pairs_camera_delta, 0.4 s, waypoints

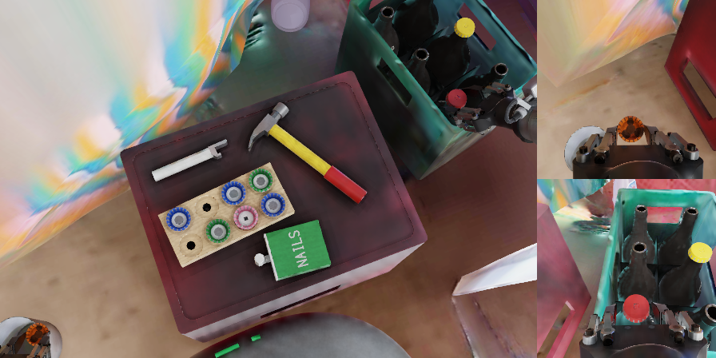R 329 -141 1195, -42 -26 87, 76 -63 18, 48. L -378 255 1093, -1 -26 97, 100 -2 0, 36. Camera 1389, 0 -27 -96

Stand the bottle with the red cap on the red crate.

R: position x=+0 y=+0 z=+0 grip=+1 | L: position x=-81 y=+58 z=+52 rotation rx=-0.5 ry=-2.9 rz=-9.6 grip=-36
